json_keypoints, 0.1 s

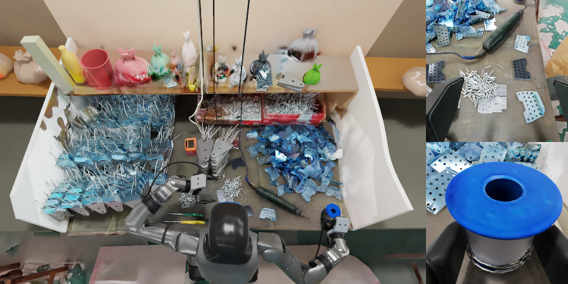R 164 -448 33, 95 -5 -32, -7 -100 -4, 51. L 200 59 191, 7 -88 -47, -100 -6 -3, 81. Camera -107 45 1157, 47 2 -88, 4 -100 0
{"right": {"points": [50.8, -441.5, 71.5, 166.8, -412.1, 34.8, 162.1, -483.4, 32.2]}, "left": {"points": [192.2, 164.4, 247.5, 149.6, 55.7, 189.9, 250.4, 61.8, 192.4]}}

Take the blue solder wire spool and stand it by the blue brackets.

{"right": {"points": [50.6, -444.3, 64.0, 165.1, -435.1, 25.8, 163.2, -465.8, 25.3]}, "left": {"points": [192.3, 167.4, 240.3, 148.8, 59.7, 181.1, 250.2, 67.7, 179.6]}}
